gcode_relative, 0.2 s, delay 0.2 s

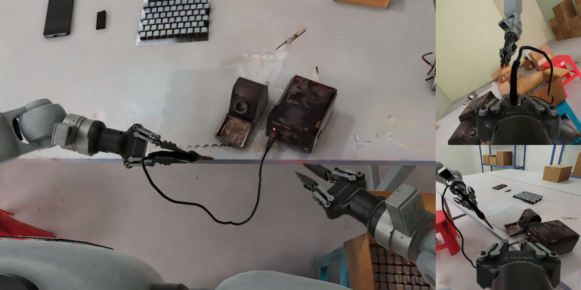R 307 -284 165, 63 62 -46, 70 -71 0, 21. L 344 -48 140, -15 -97 -18, -84 22 -49, 19. Camera 8 -219 856, 45 13 -88, 6 -99 -11

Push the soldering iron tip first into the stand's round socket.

T1 G91 G1 X-0.4 Y-0.1 Z-0.2 A0.0 B0.0 C0.0 S22.1
T2 G91 G1 X20.0 Y7.9 Z10.3 A-0.8 B-4.5 C-2.5 S0.0
